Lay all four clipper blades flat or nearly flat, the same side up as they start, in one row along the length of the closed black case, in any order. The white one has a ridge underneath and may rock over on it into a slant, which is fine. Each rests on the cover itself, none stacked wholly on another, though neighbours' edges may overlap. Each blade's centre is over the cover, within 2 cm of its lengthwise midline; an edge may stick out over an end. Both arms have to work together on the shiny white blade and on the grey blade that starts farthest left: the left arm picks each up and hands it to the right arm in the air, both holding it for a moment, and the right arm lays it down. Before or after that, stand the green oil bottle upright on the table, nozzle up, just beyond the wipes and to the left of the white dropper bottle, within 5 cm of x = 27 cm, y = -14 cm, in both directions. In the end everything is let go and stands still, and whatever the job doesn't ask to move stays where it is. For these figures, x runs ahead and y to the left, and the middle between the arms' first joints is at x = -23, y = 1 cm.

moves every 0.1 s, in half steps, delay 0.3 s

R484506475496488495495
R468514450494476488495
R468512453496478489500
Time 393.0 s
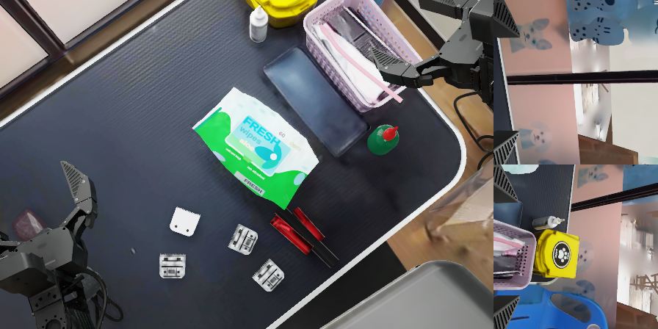C580 R555691344439556556567498575108e619680235 L418695288458525587590502543108e488688157

R467512452495478491492
R463516444494474488494
R471512452496478489495e542476527
R469512451495478491493e539476535
R467514444494474488494
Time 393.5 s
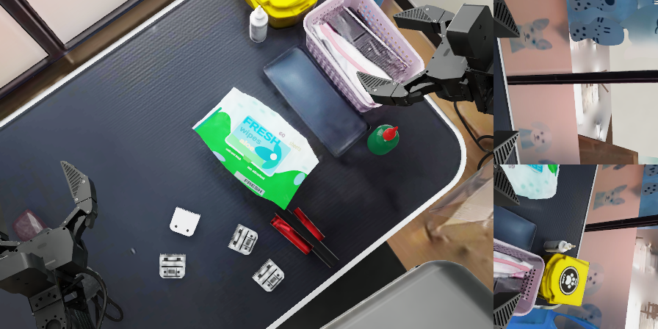C580 R548694334435563542553497585101e625677238 L418695288458525587590502543108e488688157

R471512452496478489495
R468510453496476489492
R460512444494472488494
R467508454497478490495
R467506454496478492493
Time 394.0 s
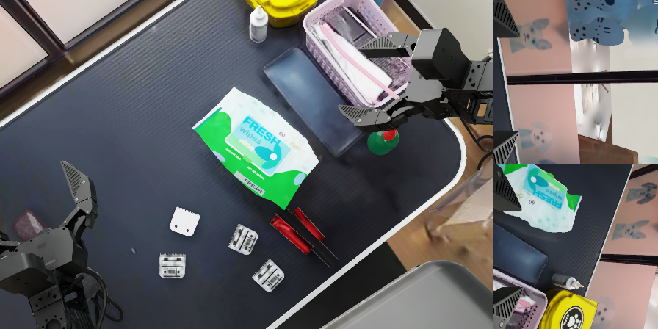C580 R540698321435571526534497594093e633672248 L418695288458525587590502543108e488688157

R461508445494472488494
R466504456497476490495
R466500459505476491494
R466502449508470486495
R461500442509464485492e475470604
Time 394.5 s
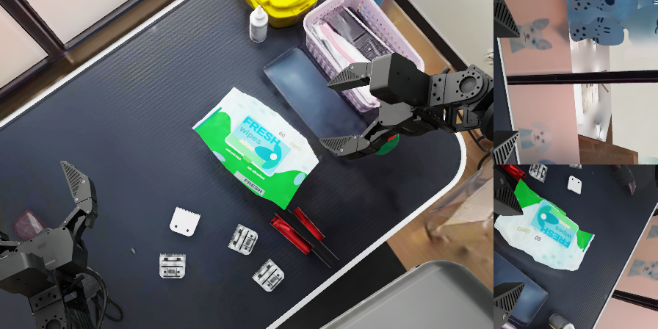C580 R532701308438578508513500599084e633669264 L418695288458525587590502543108e488688157

R460498447512464484494
R463498456513468483492
R465498458512470481494
R464498455514466478492e400408650
R464500452515460477494e377406640
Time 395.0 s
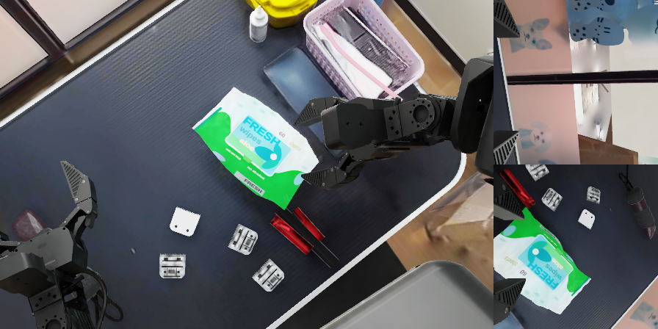C580 R523702295446584498488495599076e629664283 L418695288458525587590502543108e488688157

R466508456518458476492e368414613
R465516460518458476495e365428583
R466522462515462481500
R470526464513466483500
R475536460511466483500e393462521
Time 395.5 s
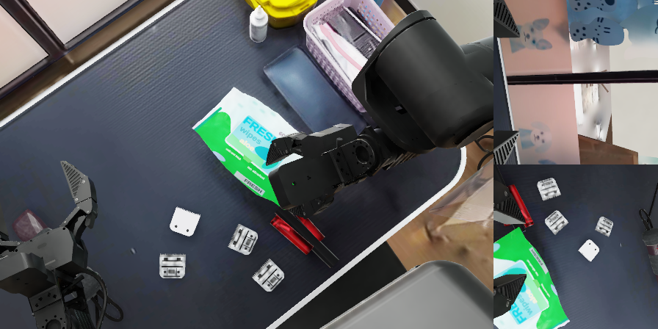C580 R515704281463592492457491590065e605648311 L418695288458525587590502543108e488688157

R474538465511466483500
R477544467511466483500
R475548463511466483500
R489530479507480490500e434458500
R489526484507482490500e441450498
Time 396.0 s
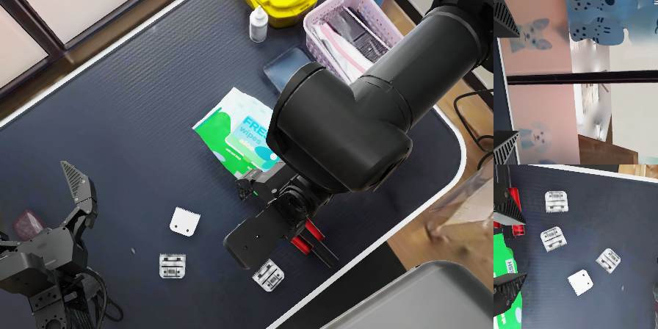C580 R508712272479597492433491574063e579639319 L418695288458525587590502543108e488688157

R486530492509480489500
R485530483507480490500
R493518492506490495500
R493514492504490495500e460460489
R495516491502490494500e457452490
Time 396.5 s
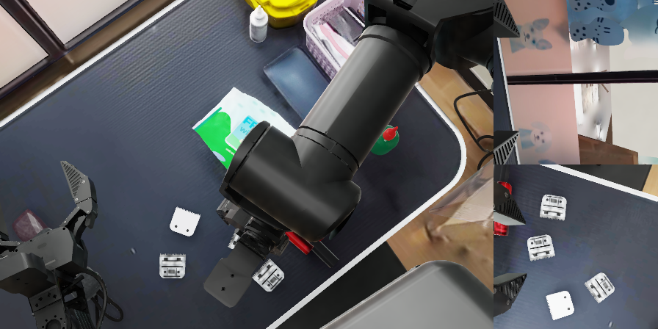C580 R503722265492600495417496555063e559631317 L418695288458525587590502543108e488688157

R493514502506490495500
R495512496505492496500
R495510494502492497500
R495510494502494497500e474482488
R494510498502494497500e474482488
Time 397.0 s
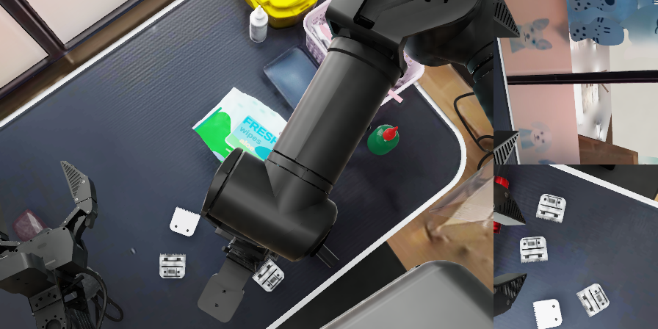C580 R502726262497600498412498548063e550624314 L418695288458525587590502543108e488688157

R494510498504492495500
R496506499
R497502498
hold
hold
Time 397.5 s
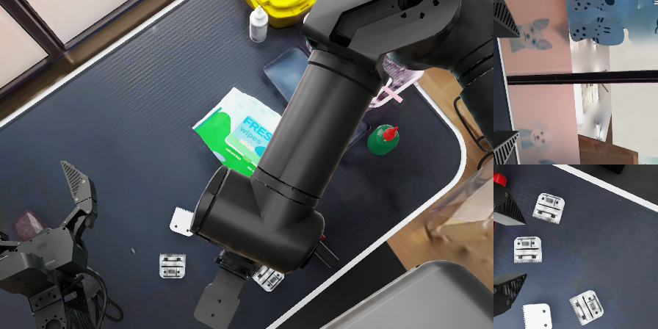C580 R501728261500600500409500542063e544622311 L418695288458525587590502543108e488688157

hold
R501530506
R504560511500502500500
R514554505
R510536500
R501528498e508532499
R502524497500500500494e508532499
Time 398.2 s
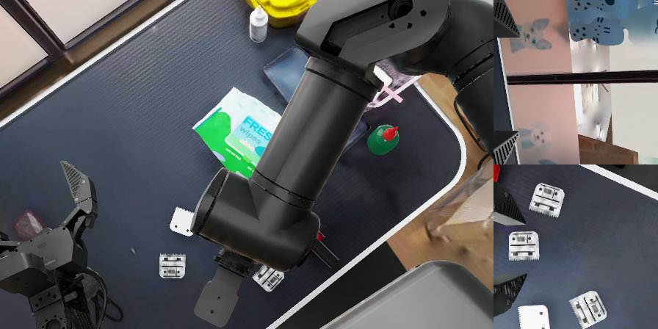C580 R500735262500600500409500542063e544625310 L418695288458525587590502543108e488688157

R506518495498502499494
R501508498500502500489
R501504498500500500489
R502502497498500499489
R501502496497500500489
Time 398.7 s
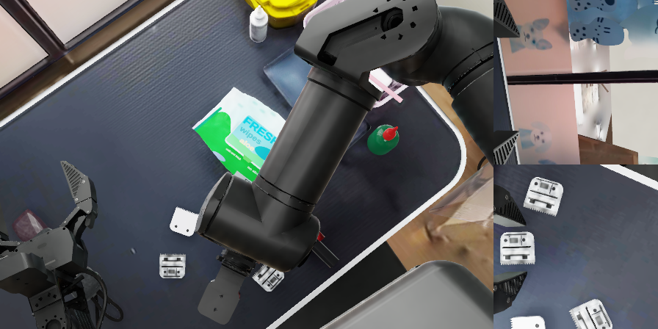C580 R501741262500600501410500543058e545630309 L418695288458525587590502543108e488688157

R501502498499500502489
R503502500500500500489
R502502501500500500489
R504502501500500500489
R504502501500500500494
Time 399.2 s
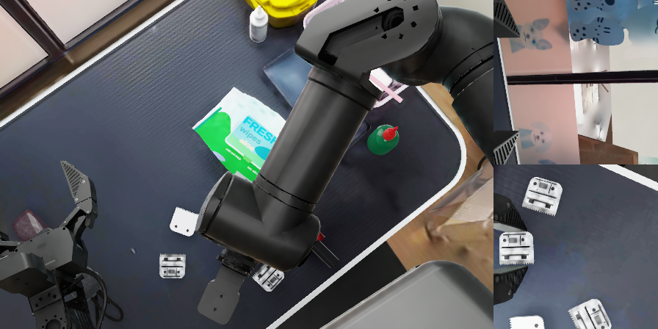C580 R501740262500600500409500543044e545630309 L418695288458525587590502543108e488688157

R502502501500500500494
R502458501500500500494
R504412501500500500504
R490430500
R487472500
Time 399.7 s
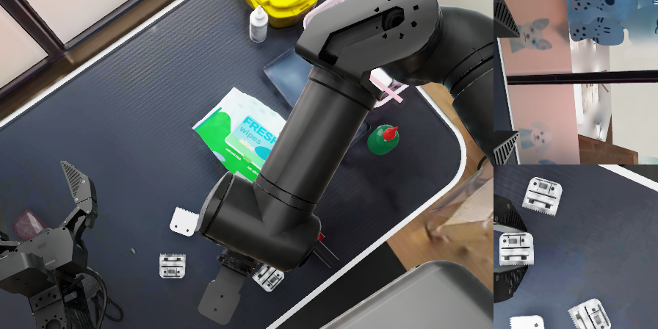C580 R502739262500600500410500543043e545630310 L418695288458525587590502543108e488688157

R498496499
hold
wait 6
R506460522500508500500
R511420541500514500500
R504412566500516503500
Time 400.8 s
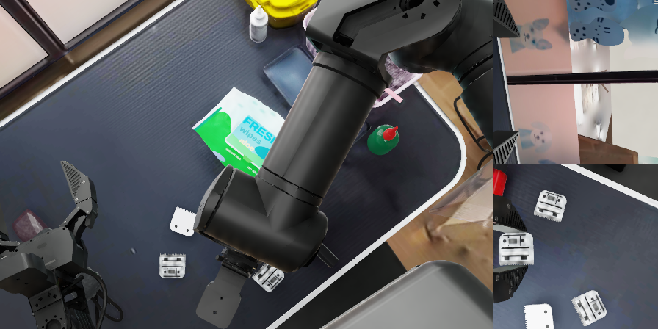C580 R501729262499600500409499542043e547624312 L418695288458525587590502543108e488688157

R510424576500514503500
R513450581502514501500e560428524
R510472576502512501500e555440517
R517484573503510500500
R517492573502510501500
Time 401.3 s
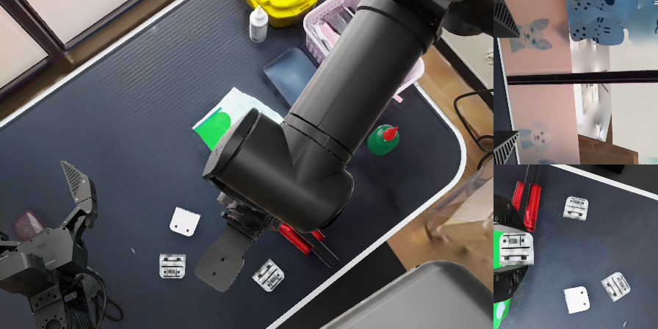C580 R505713275500600499415501552043e558613318 L418695288458525587590502543108e488688157

R518498572502510501500
R519500573503510500500
R518500572500510500500
R518500575500510500500
R518500575501512498500
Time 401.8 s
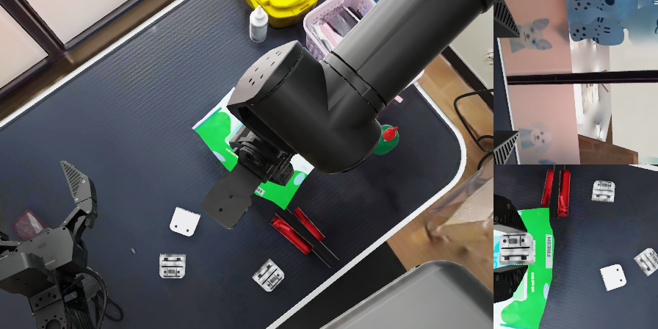C580 R509710292500600500420500559043e571604321 L418695288458525587590502543108e488688157

R517500573502510501500
R517502576502510501500e543504503
R521502574501512498500e539508502
R518504569500510500500
R519506570500510500500
